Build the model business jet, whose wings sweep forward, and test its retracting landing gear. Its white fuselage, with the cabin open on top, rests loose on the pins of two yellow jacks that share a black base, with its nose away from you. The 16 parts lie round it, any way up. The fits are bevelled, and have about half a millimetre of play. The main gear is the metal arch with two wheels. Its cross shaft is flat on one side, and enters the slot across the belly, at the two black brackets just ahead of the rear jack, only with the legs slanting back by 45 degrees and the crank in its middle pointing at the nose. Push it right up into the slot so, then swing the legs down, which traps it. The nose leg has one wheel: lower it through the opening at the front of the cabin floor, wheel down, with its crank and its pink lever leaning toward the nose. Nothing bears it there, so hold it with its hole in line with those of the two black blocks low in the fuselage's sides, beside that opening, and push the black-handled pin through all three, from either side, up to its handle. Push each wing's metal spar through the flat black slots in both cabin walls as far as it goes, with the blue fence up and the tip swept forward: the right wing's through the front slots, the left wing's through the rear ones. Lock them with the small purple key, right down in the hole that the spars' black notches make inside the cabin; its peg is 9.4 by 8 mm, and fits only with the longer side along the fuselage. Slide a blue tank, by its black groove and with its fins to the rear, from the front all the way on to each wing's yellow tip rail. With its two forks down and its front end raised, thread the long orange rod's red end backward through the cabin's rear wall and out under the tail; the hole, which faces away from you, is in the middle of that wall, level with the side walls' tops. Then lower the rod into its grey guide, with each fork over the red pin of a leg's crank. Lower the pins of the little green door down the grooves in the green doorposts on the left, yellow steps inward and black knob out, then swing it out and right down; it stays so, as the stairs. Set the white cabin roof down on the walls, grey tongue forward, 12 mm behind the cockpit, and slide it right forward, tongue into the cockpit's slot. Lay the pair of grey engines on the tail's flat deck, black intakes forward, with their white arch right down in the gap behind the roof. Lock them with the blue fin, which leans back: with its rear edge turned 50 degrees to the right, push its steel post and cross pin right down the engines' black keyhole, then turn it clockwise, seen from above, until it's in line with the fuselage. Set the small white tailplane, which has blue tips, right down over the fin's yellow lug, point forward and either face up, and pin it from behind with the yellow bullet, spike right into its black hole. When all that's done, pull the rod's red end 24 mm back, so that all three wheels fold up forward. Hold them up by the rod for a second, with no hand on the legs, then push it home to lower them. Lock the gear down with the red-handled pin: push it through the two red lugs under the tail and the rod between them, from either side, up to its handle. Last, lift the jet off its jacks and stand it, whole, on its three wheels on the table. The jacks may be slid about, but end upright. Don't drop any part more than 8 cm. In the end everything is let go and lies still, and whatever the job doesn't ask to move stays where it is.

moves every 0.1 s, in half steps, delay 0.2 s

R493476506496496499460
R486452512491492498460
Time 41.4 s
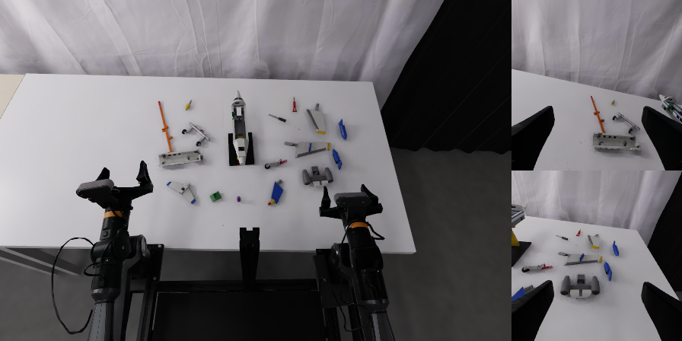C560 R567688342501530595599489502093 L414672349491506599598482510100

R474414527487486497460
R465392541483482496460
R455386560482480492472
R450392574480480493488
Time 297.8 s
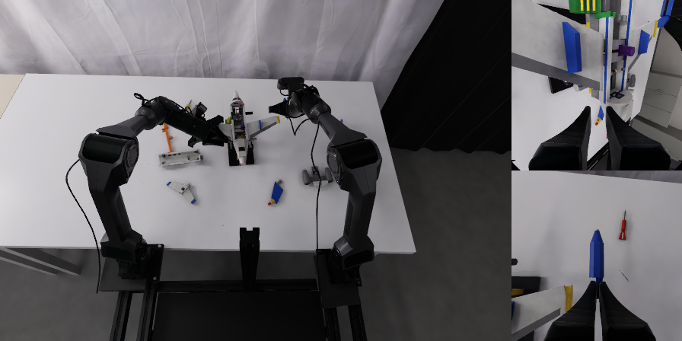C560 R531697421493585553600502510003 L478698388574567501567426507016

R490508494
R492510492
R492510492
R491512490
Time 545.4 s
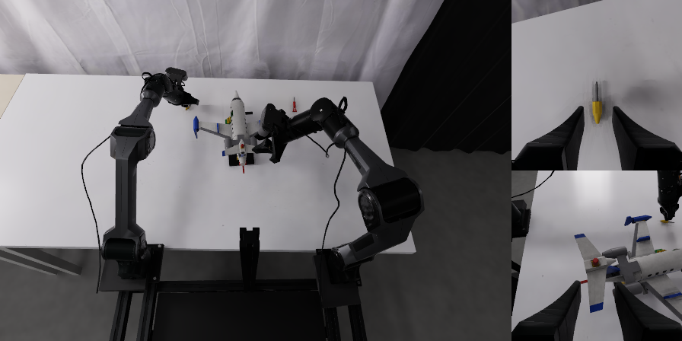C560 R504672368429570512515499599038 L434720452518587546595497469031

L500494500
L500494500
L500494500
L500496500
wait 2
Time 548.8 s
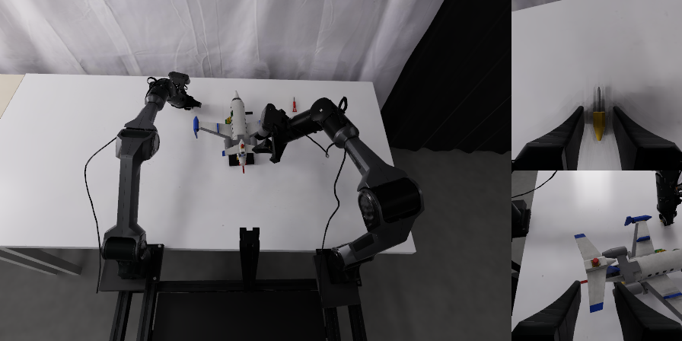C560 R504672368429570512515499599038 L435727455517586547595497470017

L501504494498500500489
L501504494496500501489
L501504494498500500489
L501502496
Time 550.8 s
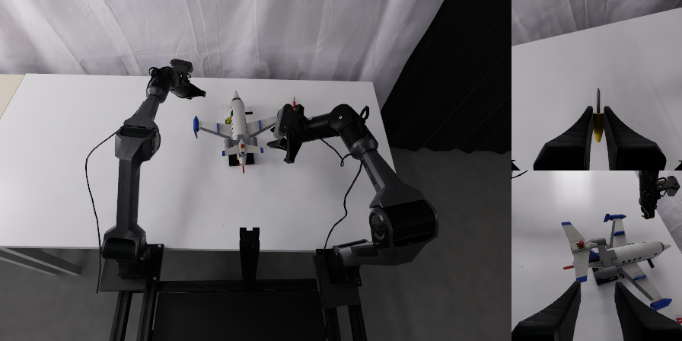C560 R517668371433567533523477594038 L444707455517583553596498472012

R526514514515508501500 L536420487509494494490
R528518514515508501500 L541414482509494494490
R522514513511508502500 L534432486507496494490
R513508511507506502500 L540440478505498495490
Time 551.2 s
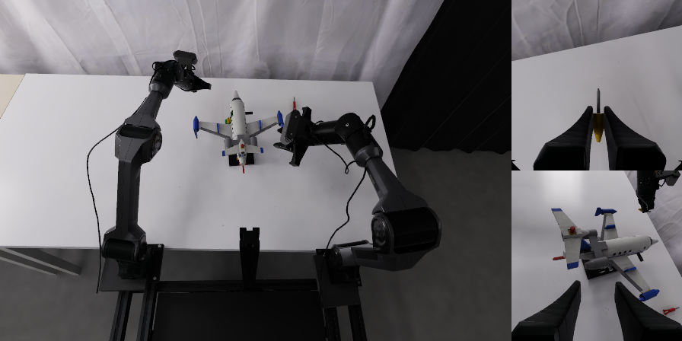C560 R521670372434564539525470592038 L450696453518580557597497474012

R506504509502504501500 L544444469
R505502505 L553442463501496496490
R505502505 L542448471
R503502505 L543454465
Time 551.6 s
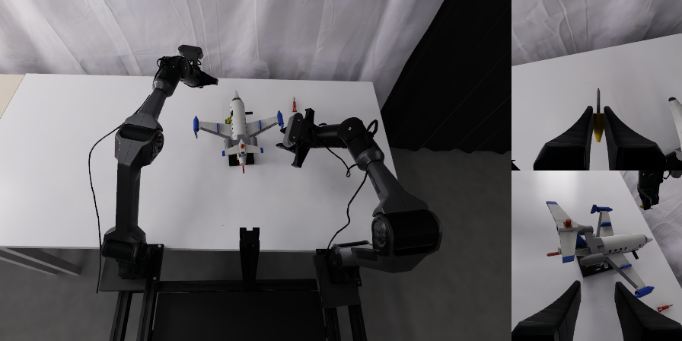C560 R522671373434563541526468591038 L457690449519580557597495474012

R503502505 L547460458
R503502503 L552460451500498498490
R503502503 L543464463
L543464457499500496490
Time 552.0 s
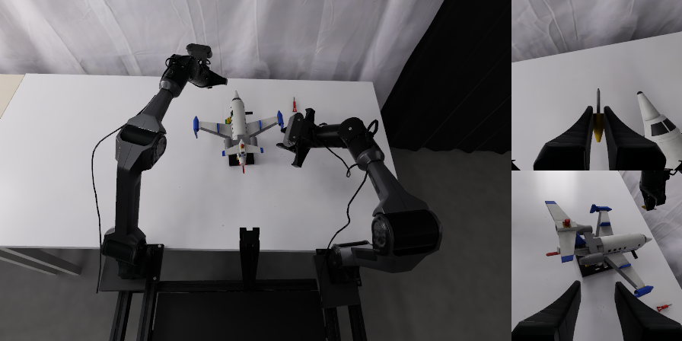C560 R523671373435563542527468591038 L467684441519580557597495474012

L541466449
L545464440498498499490
L536468454
L535466450500498498490
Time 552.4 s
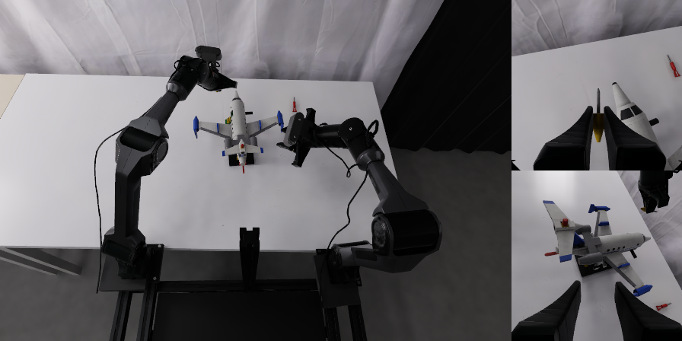C560 R523671373435563542528468591038 L475680433520581556596494474012

L534468443
L537466433498498499490
L531468449
L528470446
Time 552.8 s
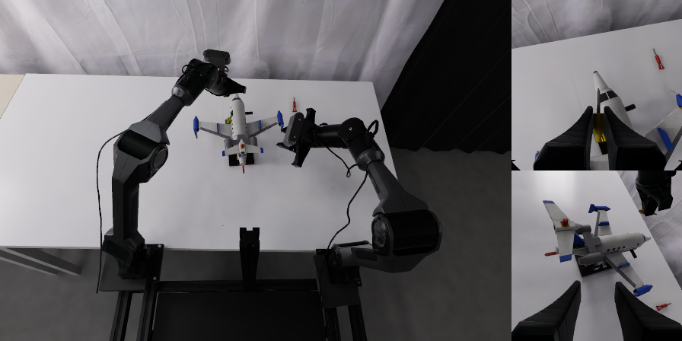C560 R523671373435563542528468591038 L482676423520581555596494473012

L524470439
L526468430500496498490
L524470445
L521470443
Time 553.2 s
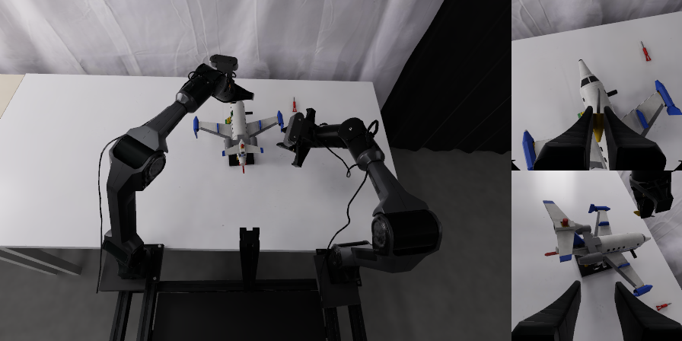C560 R523671373435563542528468591038 L487673413520582554596494473012

L518472436
L519470424500498498490
L515472441
L510474440
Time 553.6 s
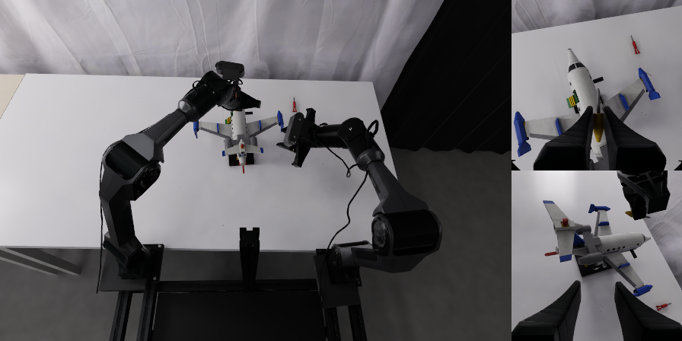C560 R523671373435563542528468591038 L491670402521582554596493473012

L507474435501498498490
L506474422503498497490
L504474441
L500474440503496495490
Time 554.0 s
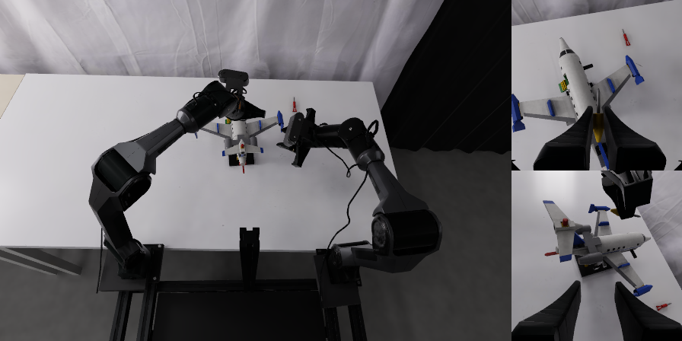C560 R523671373435563542528468591038 L493667390522581554596493472012

L496476433503496495490
L495476421503496495490
L496478439
L490478441503496495490
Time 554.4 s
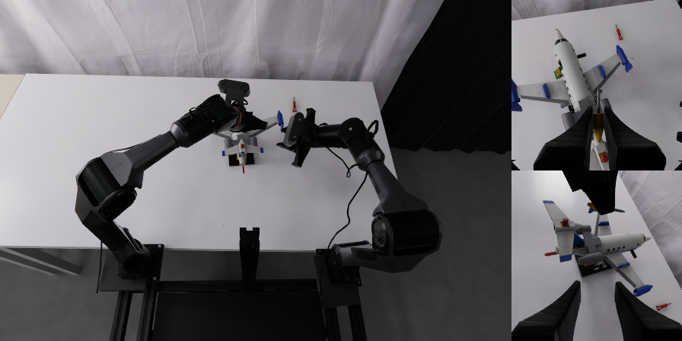C560 R523671373435563542528468591038 L494665380523581555596492472012

L484480434503496495490
L481480422504498493490
L484482442505498495490
L478484444504498493490
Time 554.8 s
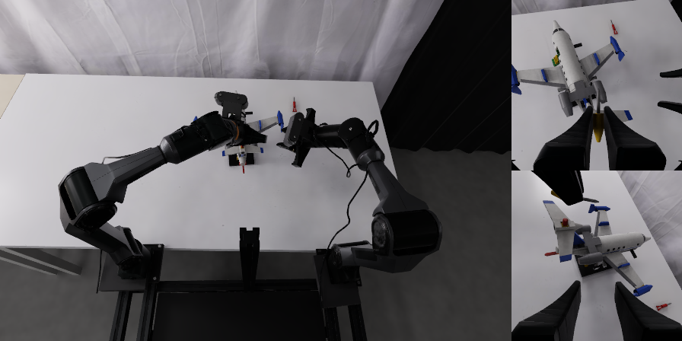C560 R523671373435563542528468591038 L492662366525579556595490471012

L471486437506496492490
L466486426506496490490
L473486447506496490490
L476504450501488485490
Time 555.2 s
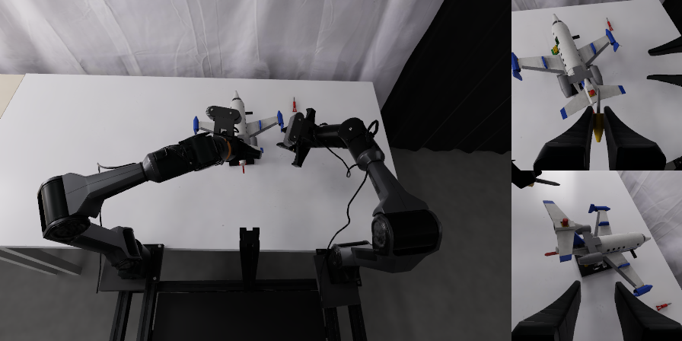C560 R523671373435563542528468591038 L489661356528577558595488471012

L477522446498480482490
L481522457496480484490
L503530489489472488490
L525538517483464490490
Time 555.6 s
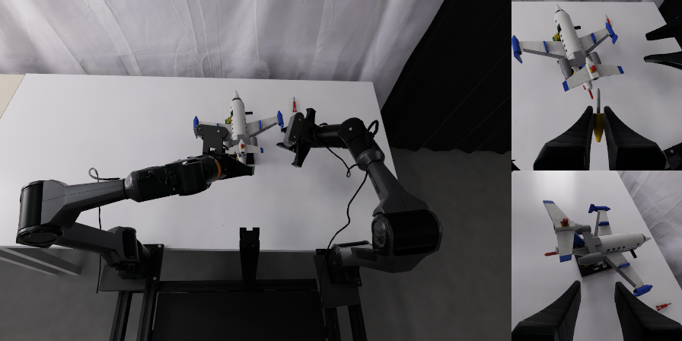C560 R523671373435563542528468591038 L486664346530575559595480477012

L525532519486472493490
L526536523486472495490
L525532527488474495490
L527532528488474493490
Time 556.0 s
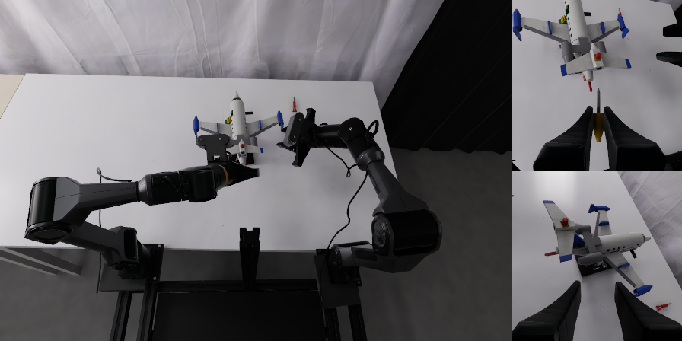C560 R523671373435563542528468591038 L489670347524578558597476491012

L525528527488476493490
L521516520492484494490
L516508523495488495490
L512502524497492495490
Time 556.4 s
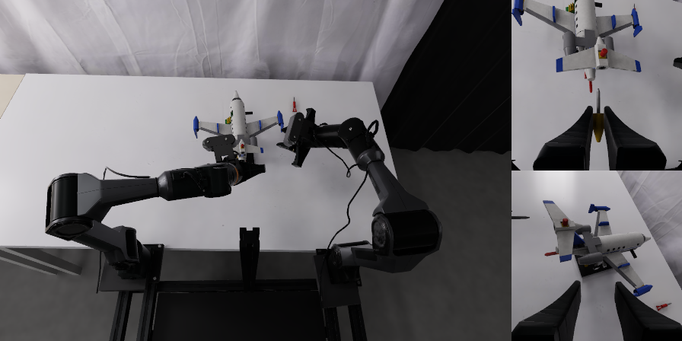C560 R523671373435563542528468591038 L492676350518581555597475505012

L510502526497492495490
L510502526499494496490
L510502526499494496490
L510502526499494496490
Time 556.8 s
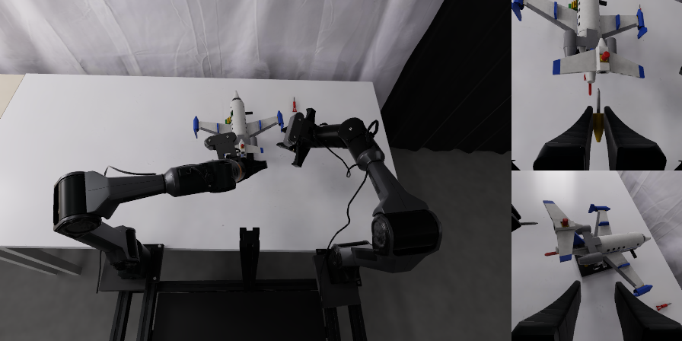C560 R523671373435563542528468591038 L492677353517582555596475508012

L508500525499494496490
L509498519
L507496513
L509494510
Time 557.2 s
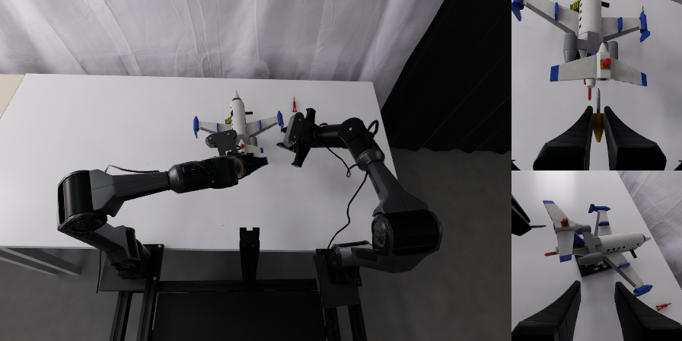C560 R523671373435563542528468591038 L492678355516582555596474511012

L509494510
L509494510
L506496507
L503498503
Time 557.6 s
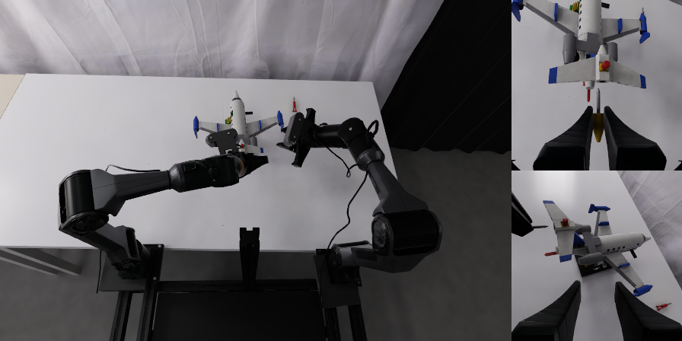C560 R523671373435563542528468591038 L493678356516582555596473511012

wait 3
L499500504
L500500508
L499500513
L501500512
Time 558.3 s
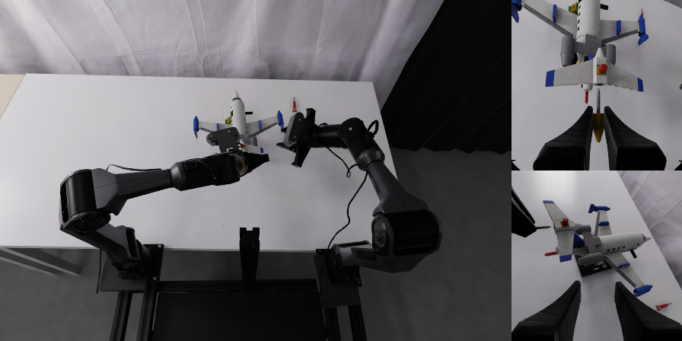C560 R523671373435563542528468591038 L493678357517582555596473511012

L501500512
L501500512
L499500513
L499500513
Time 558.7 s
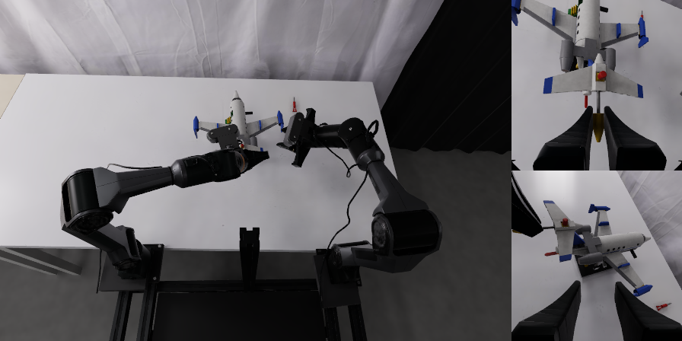C560 R523671373435563542528468591038 L493678359517582555596473511012

L499500513
L501498512
L500500510
L501500504
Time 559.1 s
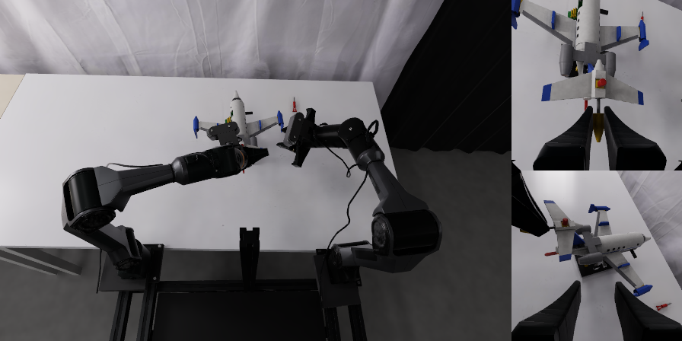C560 R523671373435563542528468591038 L493678361516582555596473512012

hold
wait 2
L500498500500500500514
L500498500500500500508
L500500500500502500505
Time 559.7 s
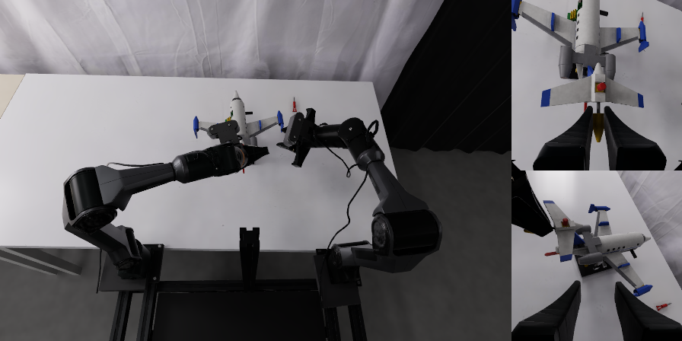C560 R523671373435563542528468591038 L493678362517582555596473511017

hold
hold
hold
L499504494
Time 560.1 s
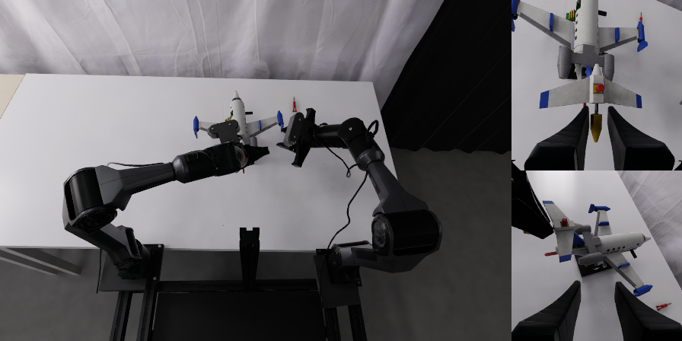C560 R523671373435563542528468591038 L494678362517582555596473511020

L501506487
L501506487
L501508485
L502508483
L500506484
L499502488
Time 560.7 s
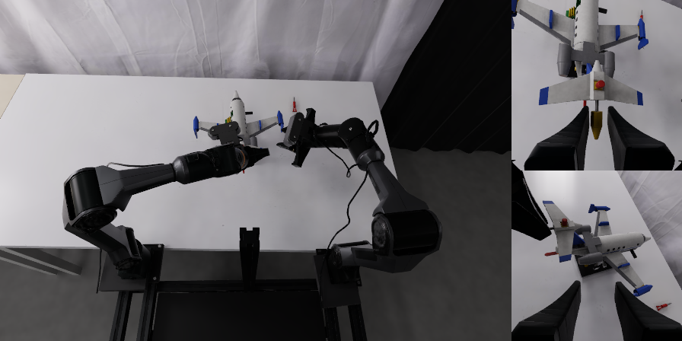C560 R523671373435563542528468591038 L494679360517582554596473511020

L499500494
L497500497
L497500497
L497500497
